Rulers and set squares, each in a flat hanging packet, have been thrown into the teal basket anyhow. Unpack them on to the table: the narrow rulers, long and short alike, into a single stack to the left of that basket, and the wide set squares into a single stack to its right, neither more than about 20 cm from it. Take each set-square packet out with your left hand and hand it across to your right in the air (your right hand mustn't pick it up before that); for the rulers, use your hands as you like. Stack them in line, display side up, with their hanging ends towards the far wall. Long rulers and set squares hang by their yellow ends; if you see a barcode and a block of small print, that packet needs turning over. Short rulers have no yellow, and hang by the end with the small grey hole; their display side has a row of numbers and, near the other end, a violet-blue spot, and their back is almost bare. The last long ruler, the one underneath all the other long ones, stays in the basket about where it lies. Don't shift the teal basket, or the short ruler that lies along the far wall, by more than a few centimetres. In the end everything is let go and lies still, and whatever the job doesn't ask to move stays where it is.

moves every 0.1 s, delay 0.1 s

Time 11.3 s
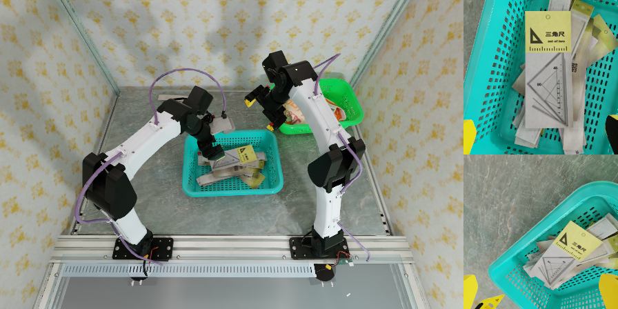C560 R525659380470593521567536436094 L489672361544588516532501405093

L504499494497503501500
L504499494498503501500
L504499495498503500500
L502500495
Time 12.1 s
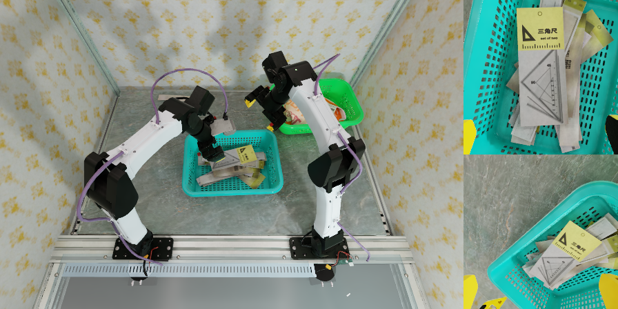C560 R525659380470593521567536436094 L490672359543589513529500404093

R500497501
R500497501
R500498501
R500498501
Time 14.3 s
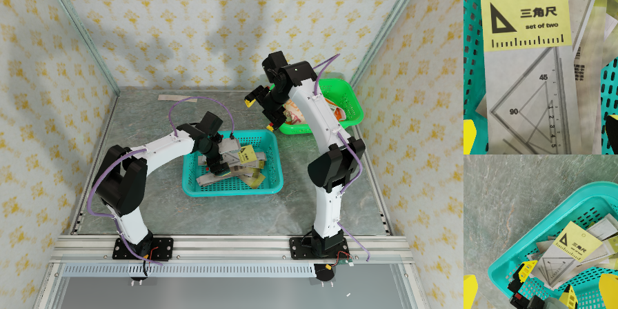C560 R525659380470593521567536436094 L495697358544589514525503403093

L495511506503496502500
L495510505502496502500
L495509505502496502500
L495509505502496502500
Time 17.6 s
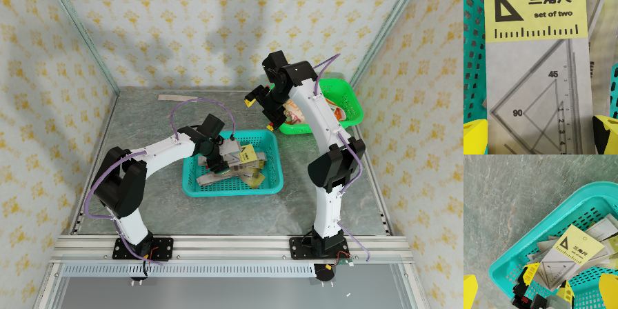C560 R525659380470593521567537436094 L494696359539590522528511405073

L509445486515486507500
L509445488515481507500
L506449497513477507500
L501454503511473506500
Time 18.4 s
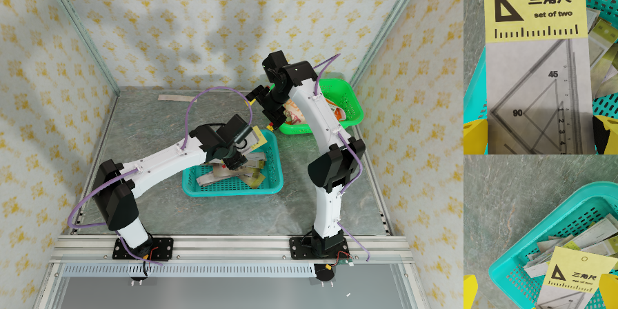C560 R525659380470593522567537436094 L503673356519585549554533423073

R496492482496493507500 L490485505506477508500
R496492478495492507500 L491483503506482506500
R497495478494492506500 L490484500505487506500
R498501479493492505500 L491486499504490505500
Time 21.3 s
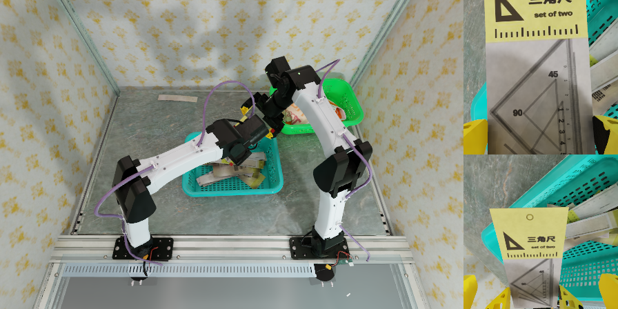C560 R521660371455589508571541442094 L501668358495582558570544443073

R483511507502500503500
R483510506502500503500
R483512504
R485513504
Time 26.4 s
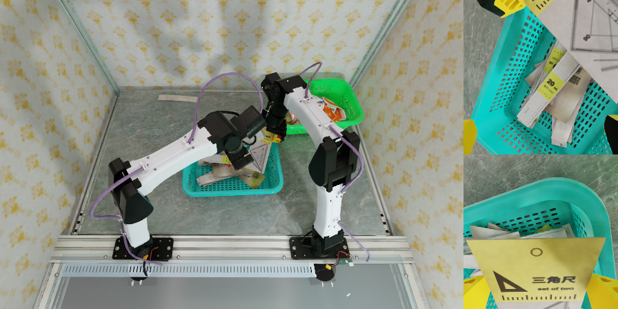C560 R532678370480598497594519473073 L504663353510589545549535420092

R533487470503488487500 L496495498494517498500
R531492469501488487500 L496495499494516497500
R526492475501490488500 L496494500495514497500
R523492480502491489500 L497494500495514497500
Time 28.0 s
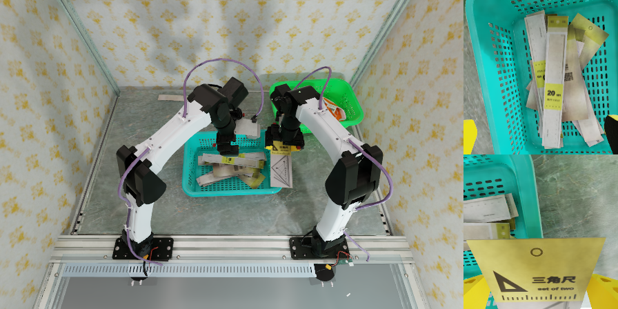C560 R546676357498600499600502493073 L505664359530594513493515401092

R504498495 L492503487492505501500
R501499497 L493502489493503501500
R500499498 L493502491494502501500
L494502492494501501500
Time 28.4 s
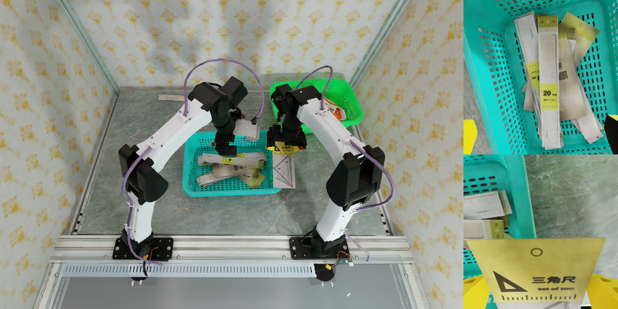C560 R547676356501600498600499493073 L505665357530595508487513402092

L494502494495501501500
L496501496496500500500
L498502498
hold
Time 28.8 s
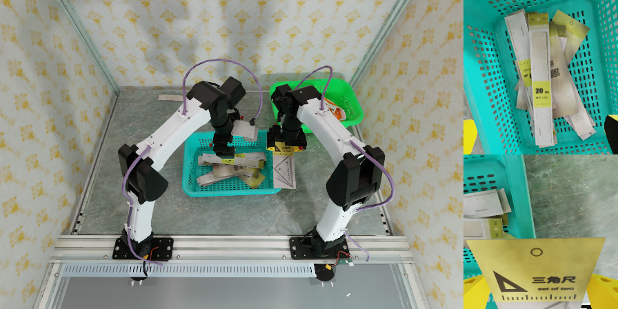C560 R547676356501600498600499493073 L503665356530595504486508401092

hold
hold
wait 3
R512495495500499502500
R525491488499498504500
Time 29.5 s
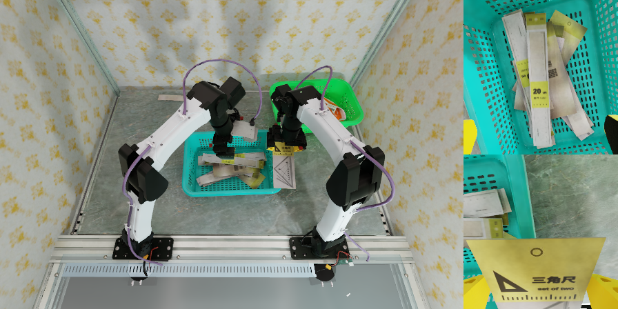C560 R547676356501600498600499494073 L503665355530595503486507401092

R527491486498497504500
R534504486497498504500
R534518488496497503500
R537529489495497504500
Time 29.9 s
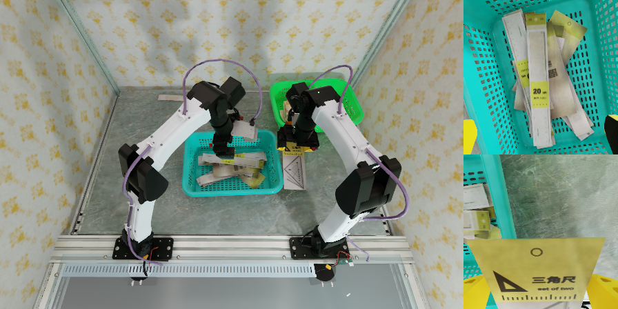C560 R556672352498600500600502495073 L503665355530595503486507401092

R532534500498497504500 L500512502500500502460
R526538507500497504500 L500524503500500503460
R521542511501496503500 L499536503499499505476
R513533512501497503500 L500530505501499504500
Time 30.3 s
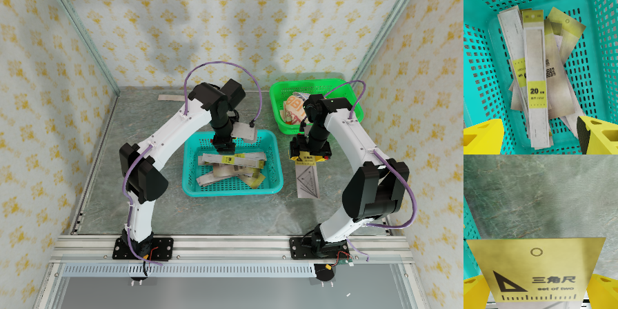C560 R567681348498600493600502495073 L503669355528596500486504401052

R512535514501498502500 L503530510503499504500
R513541514499499502500 L504535513504499505500
R516552512497500501500 L502547513503499507500
R513545510496500501500 L500540511503499506500
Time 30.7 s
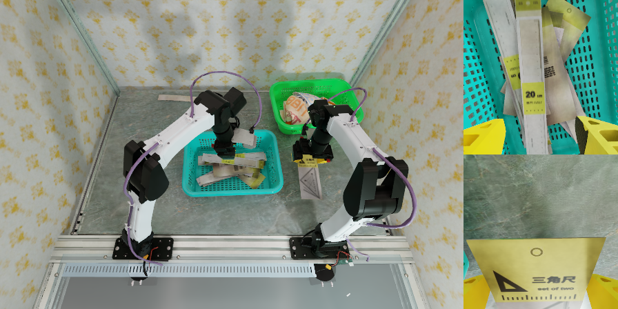C560 R572689350497600494600503496073 L502678356524597499486502401050

R511542510497500501500 L501536510503499506500
R510538511497500500500 L502530510504499504500
R511539508496501500500 L502530509504499504500
R509534505496501500500 L500526506503499504500
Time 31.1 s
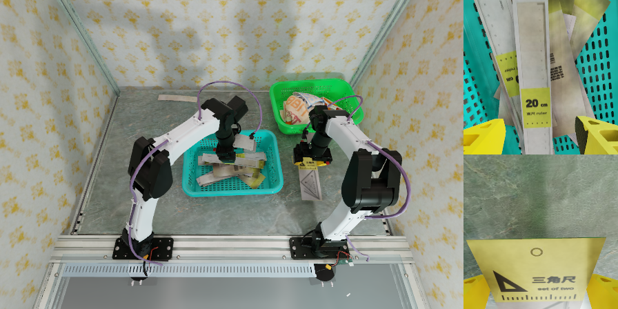C560 R574698352497600492600503496073 L502688358520598498487501401050

R509531502496501499500 L501523505503499504500
R508528502496501499500 L501520505503499503500
R508530501495501499500 L501520503503499503500
R508529499494501498500 L500519502502499503500
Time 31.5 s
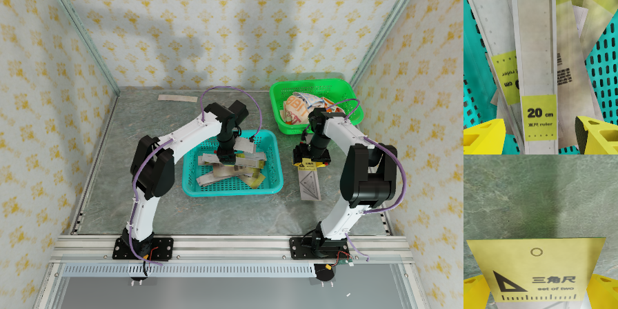C560 R575702353497600491600503496073 L502693359518598498487501401050

R508527498494501498500 L500518502502499503500
R507525498495501498500 L501516502502499503500
R507525497495501499500 L500517501502499503500
R506525497495502499500 L500517500502499503500
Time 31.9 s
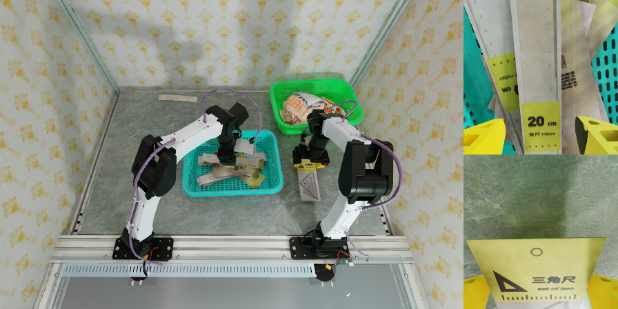C560 R576705354498599489600501496073 L502696359518598499487501401050

R506525496495502499500 L499517500502499503500
R506523496495502499500 L500513501502499503500
R506521495495502499500 L500511501502499502500
R506519495496502499500 L500509500502499502500
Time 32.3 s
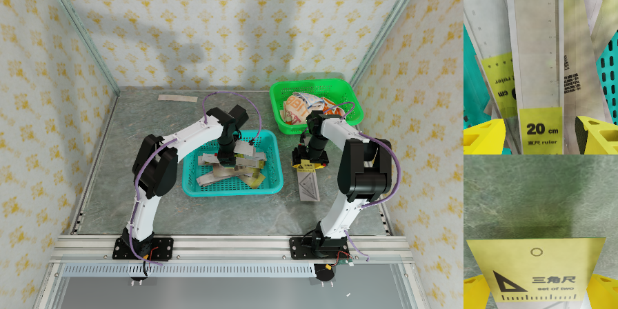C560 R576707354498599488600501496073 L502699359518598498487501401050

R506518495496502499500 L500508500502499502500
R506518495496502499500 L499507499502499503500
R505515496496501499500 L499507499502499503500
R503509498 L499506499
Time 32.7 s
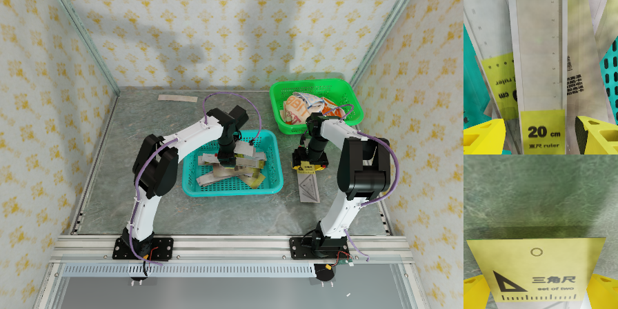C560 R577711353499599486600501495073 L502700359517599499487501401050

R501503500 L501503499
hold
hold
hold
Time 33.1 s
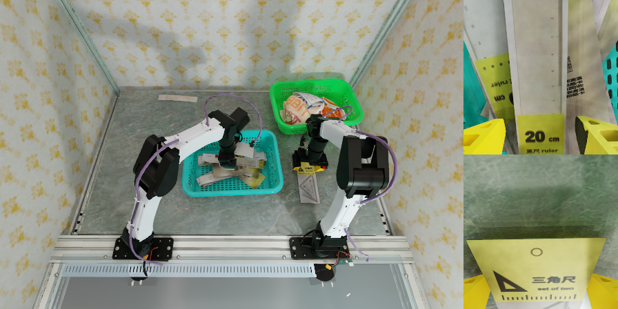C560 R577712353499599485600500494073 L502701359515599501488502401050

hold
hold
R500500499500500500520 L500500500500501500479
R500500499500500500520 L500500500500501500479
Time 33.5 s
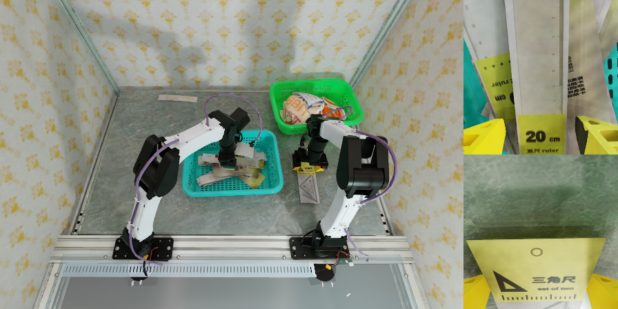C560 R577712353499599485600500494077 L502701359515599501488503401045

R500500499500500500513 L500500500500501500489
L500500500500500500495
L500500500500501500495
L500500500500501500495
L500500500500500500505
hold
R500492501502496501500
R500485501503492503500
R498477501506485505500 L500495500499498499500
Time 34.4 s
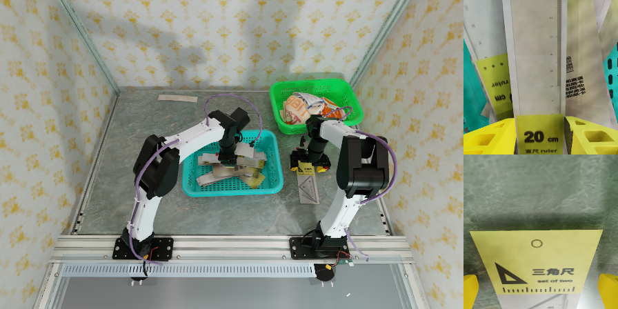C560 R578712353499599484600500496092 L502701359515599501488503401034

R496469501508479507500 L500489500499495499500
R492463501510476508500 L499481500498487497500
R488462498509474510500 L500473501498480495500
R484462497508473511500 L498466502498475493500
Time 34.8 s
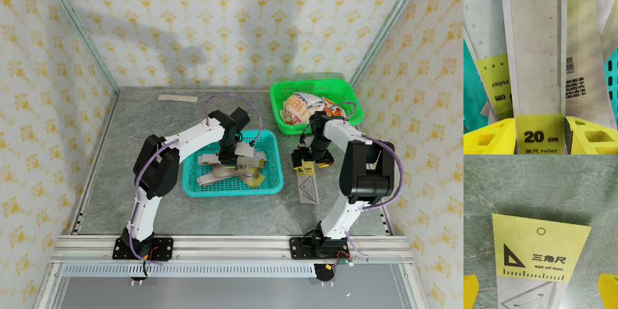C560 R578706354498600492599503513092 L502701359515599501493502400034

R481461496508472511500 L497460502498472491500
R477457498509472511500 L494453502498470490500
R473453500510472511500 L493448501498469489500
R469451502510471511500 L488448501498468489500
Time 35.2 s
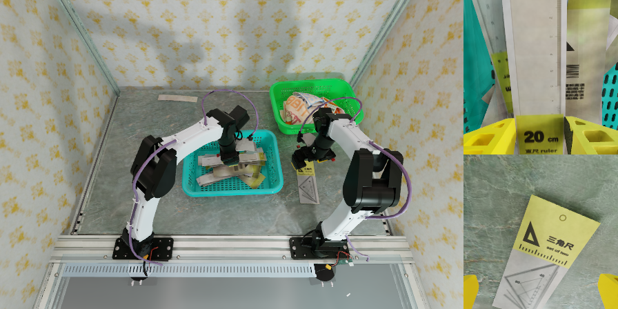C560 R575698353492600497593508536092 L502697360518598503516500401034

R464451500509471511500 L485451500497468490500
R460454499508471511500 L482452499496468491500
R457455497508471511500 L480455498496468492500
R453458497508471510500 L477456498496468493500
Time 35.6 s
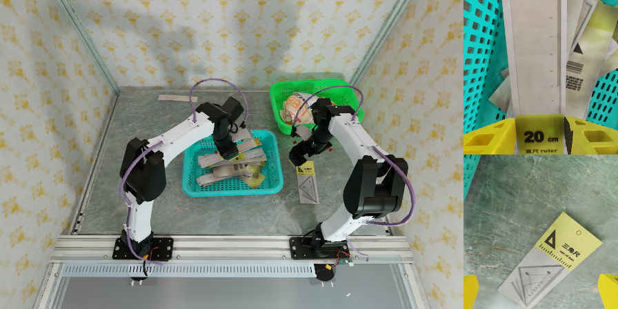C560 R567687355486599501580511559092 L499687361522597508543498410034

R450460497508472510500 L475456498497469493500
R462468496506479508500 L479462498498476494500
R462472497505480508500 L476464498499477495500
R459475497505480508500 L472466498499476496500
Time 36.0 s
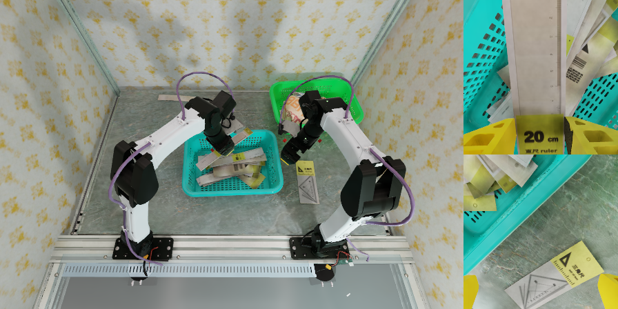C560 R556680355481598503563510577092 L494681362523597511564493423034

R461477498504482507500 L474470498499479497500
R456481499504481507500 L467473497500478498500
R455485500502481507500 L461478496499477500500
R459489500501483506500 L464481495499480500500
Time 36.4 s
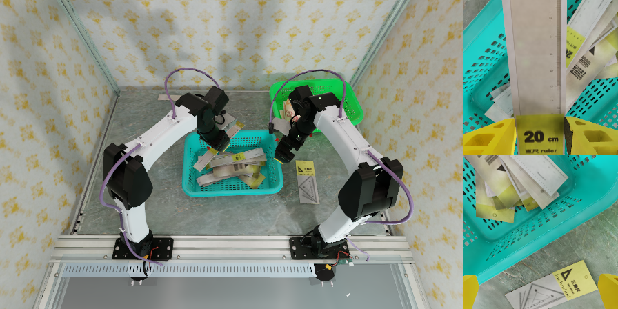C560 R546674355477597505549507587092 L489676362523596513577490437034

R456489501502481506500 L459485496500478502500
R454489500502480506500 L455489495500477503500
R458489500502482506500 L459490494500480503500
R455490500502481506500 L456493495501480504500
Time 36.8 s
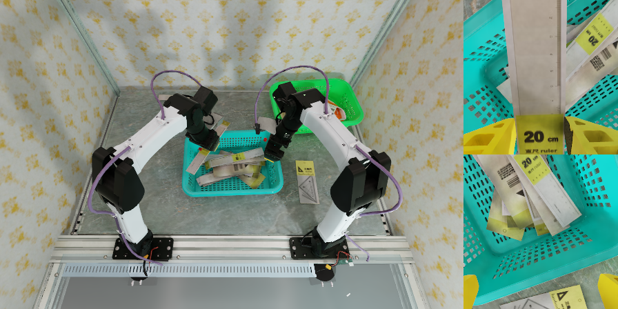C560 R535673357475597503533506594092 L479676361518597514587491452034

R455490499502480506500 L455496494501480505500
R459490499501482506500 L460497494501482505500
R461489498501482506500 L464494497502482505500
R466488496500484505500 L469491498503483504500
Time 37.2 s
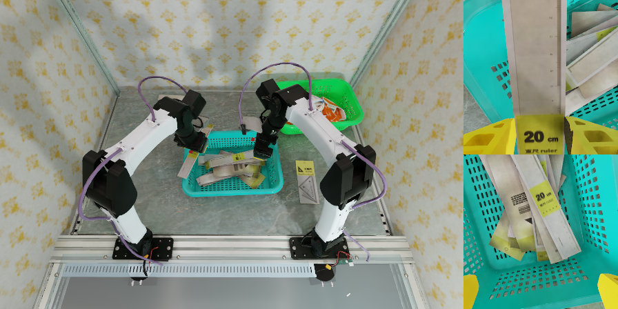C560 R524672358473596502517503598092 L468679360510599513594495467034

R468487496501485506500 L471491497503483503500
R470489494500486505500 L473490497503485503500
R477491493499489505500 L478489498503488502500
R479491494499490505500 L482487498503489501500
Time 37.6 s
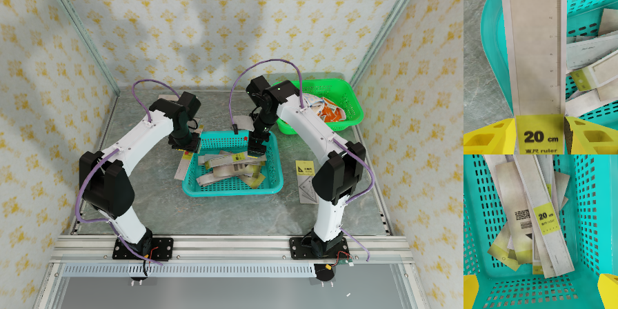C560 R517670359472596501506501600092 L462681359505599513598498479034

R481491494499491505500 L483486498503490501500
R481490494499491505500 L484486497503490501500
R480491493499491505500 L483485496503490501500
R480491493498491505500 L483485495503491501500
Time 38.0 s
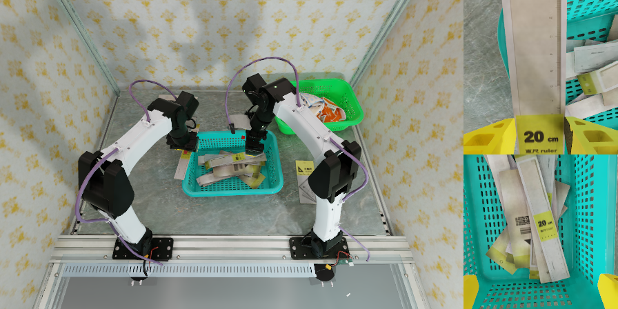C560 R514668360471596501500499600092 L460681360503599514599499485034

R480491493498491505500 L483485495503491501500
R483493493498492505500 L484486494502492501500
R486494492498494504500 L486487494502493501500
R488495491498495504500 L487487494502495501500
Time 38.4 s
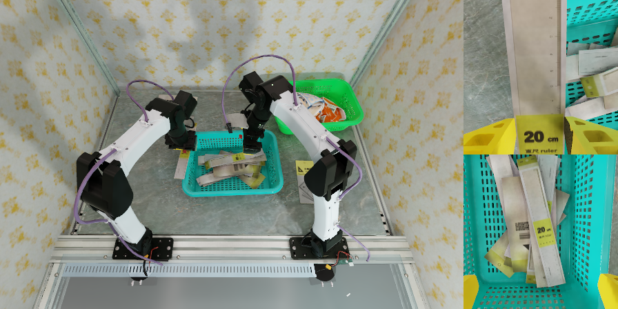C560 R512667360470595500496499600092 L459680360502599515599499490034

R488495492498496504500 L487487494502496501500
R488495493498496504500 L488488494502496501500
R488495494498496504500 L490489494502496501500
R490496495498496504500 L494494496
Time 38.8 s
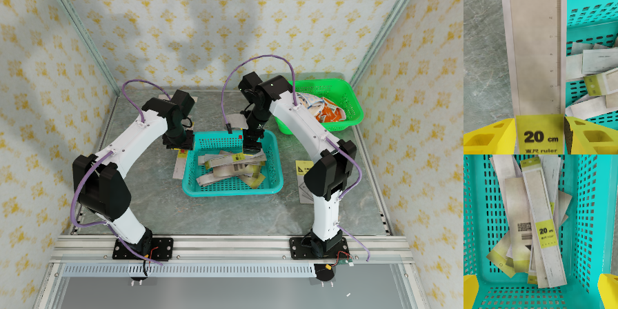C560 R511666359469595499494500600092 L457678360502599517600499493034

R493498496499498503500 L497499497
R497500497 L498502499
R499500499 L499502500
hold
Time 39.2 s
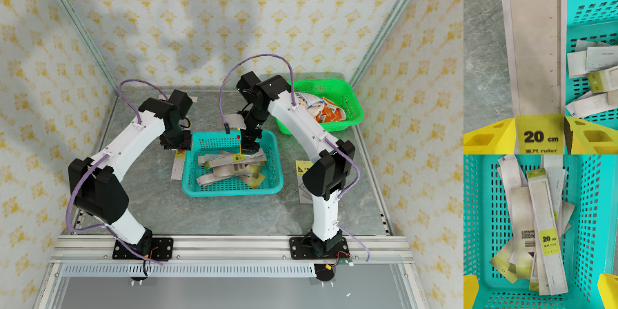C560 R509666358467594497492501600092 L456677359501599517600500495034

hold
hold
hold
hold
hold
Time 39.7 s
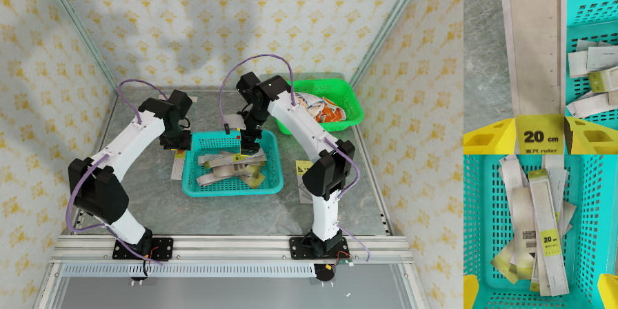C560 R509666358467594496492501600092 L455677359500599517600500495034

R500498501
R500498501
R500498501
R501498501
R501497501
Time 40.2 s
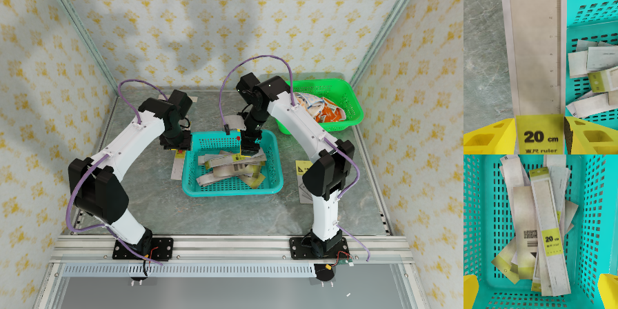C560 R509667358467594495492502600092 L455677359500599517600500495034

R501497501
R493510501501498497463 L486501503498500498500
R486523501502496494463 L471501504497500498500
R485527501502496493480 L470501503497500497500
R481537503502496491500 L474512499497503497500
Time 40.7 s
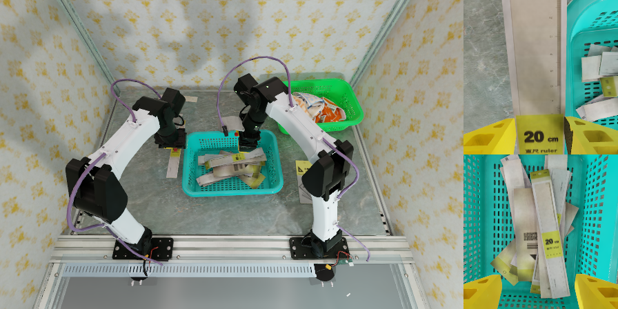C560 R507667357468595496489501599056 L449677361499599517600501499034

R480543507501497489500 L481522496498505497500
R477548509502497488500 L480528498499506496500
R483539508501498490500 L488517505503505496500
R482533509503498491500 L492517511507505496500
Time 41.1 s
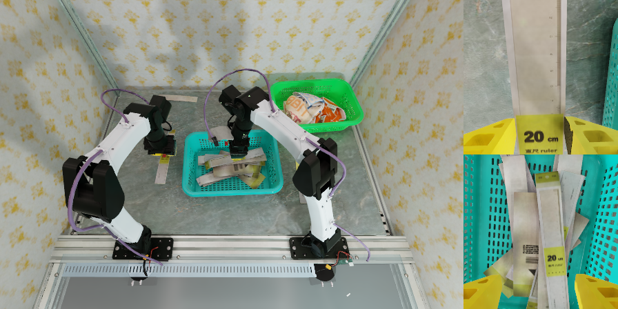C560 R500678355477597494482502598056 L438686357498600507600503499034

R481529510504499491500 L496523512508505496500
R476532510505498490500 L494532510507504496500
R482529507503498491500 L496522512507503496500
R487530507503499491500 L500520515509503496500
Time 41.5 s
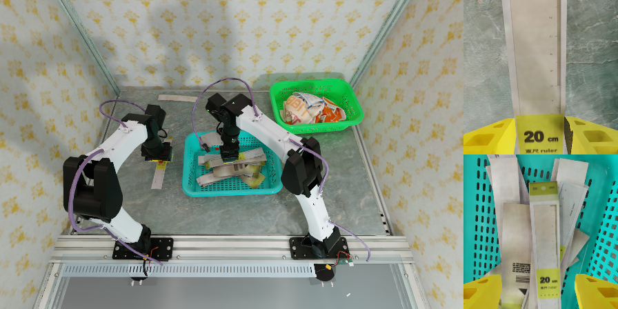C560 R493686356483598496477500597056 L434696356498600507600503498034

R492527508503499491500 L504520516509504496500
R492526509503499491500 L504523512507504497500
R493523506502500493500 L504515512506503497500
R497523504501500493500 L505513514506503497500
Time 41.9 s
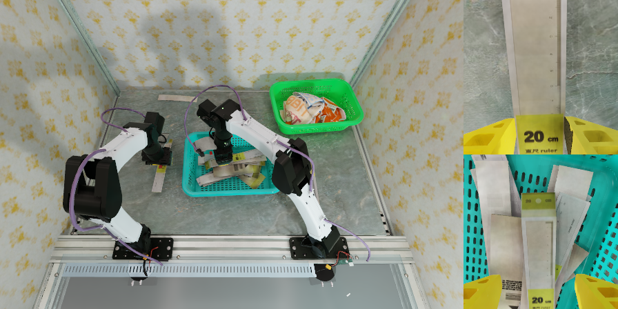C560 R489692357488599498474499597056 L432703356498599511600503497034

R501521503501500493500 L505514512505502497500
R501522504501500494500 L504517509503502497500
R500523504501500494500 L504515508502502497500
R500524503501500494500 L504514508502502498500
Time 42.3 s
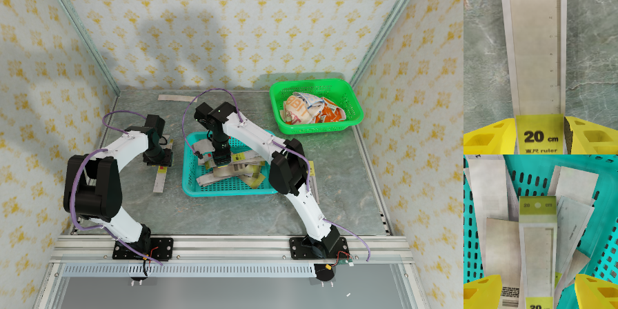C560 R489694357491600499473499596056 L432706357498599514600502496034

R501525502500500494500 L505513508502502498500
R502527502500501494500 L505513507502502498500
R503527502499501494500 L505513507501502498500
R503527502499501494500 L505513506501502498500
